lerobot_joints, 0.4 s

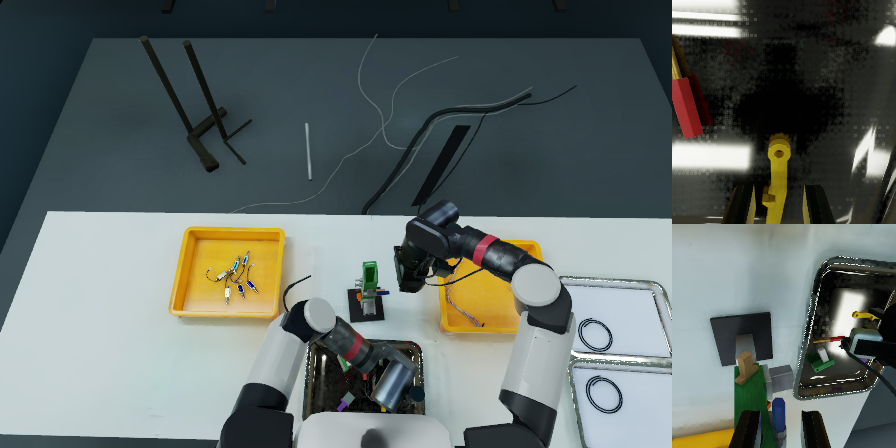R joints -112 -51 94 -75 59 -76 -140, 387 -95 253, -26 16 -95, -96 -9 25, 21. L joints -93 9 -106 -97 59 65 -33, 140 -61 38, 1 1 -100, 2 -100 -1, 26. Camera 30 56 1309, 45 3 -89, 3 -100 -2
{"right_j1.pos": -112.5, "right_j2.pos": -50.9, "right_j3.pos": 93.7, "right_j4.pos": -74.7, "right_j5.pos": 58.8, "right_j6.pos": -75.9, "right_j7.pos": -140.4, "right_grip.pos": 46, "left_j1.pos": -93.0, "left_j2.pos": 9.3, "left_j3.pos": -105.9, "left_j4.pos": -96.6, "left_j5.pos": 59.3, "left_j6.pos": 65.3, "left_j7.pos": -33.5, "left_grip.pos": 58}

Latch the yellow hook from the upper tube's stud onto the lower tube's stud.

{"right_j1.pos": -112.5, "right_j2.pos": -50.9, "right_j3.pos": 93.7, "right_j4.pos": -74.7, "right_j5.pos": 58.8, "right_j6.pos": -75.9, "right_j7.pos": -140.4, "right_grip.pos": 44, "left_j1.pos": -85.2, "left_j2.pos": 9.6, "left_j3.pos": -103.5, "left_j4.pos": -92.6, "left_j5.pos": 54.2, "left_j6.pos": 67.0, "left_j7.pos": -28.7, "left_grip.pos": 49}
